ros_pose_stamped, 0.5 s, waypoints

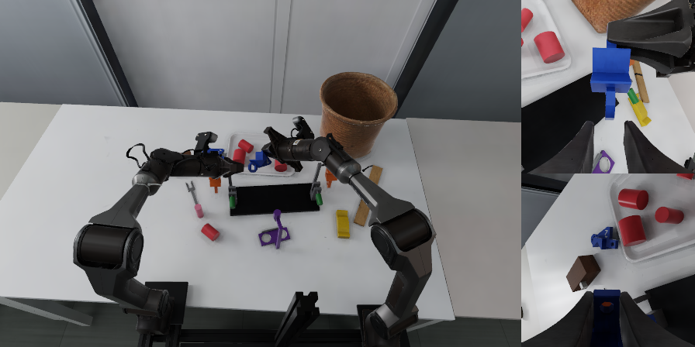R 431 22 215, 46 61 -64, -24 -61 -76, 20. L 356 106 223, 37 -78 -51, -45 -63 63, 24. Camera -141 24 937, 56 2 -83, 6 -100 2
right_pose: {position: {x: 0.4312, y: 0.0216, z: 0.2152}, orientation: {x: -0.881, y: 0.211, z: -0.169, w: 0.388}}
right_gripper: {position: 0.0200}
left_pose: {position: {x: 0.3560, y: 0.1060, z: 0.2234}, orientation: {x: 0.858, y: -0.129, z: 0.279, w: 0.411}}
left_gripper: {position: 0.0244}

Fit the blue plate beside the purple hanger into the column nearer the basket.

right_pose: {position: {x: 0.4308, y: 0.0218, z: 0.2177}, orientation: {x: -0.880, y: 0.209, z: -0.170, w: 0.390}}
right_gripper: {position: 0.0000}
left_pose: {position: {x: 0.3714, y: 0.0729, z: 0.2044}, orientation: {x: 0.857, y: -0.143, z: 0.276, w: 0.410}}
left_gripper: {position: 0.0241}
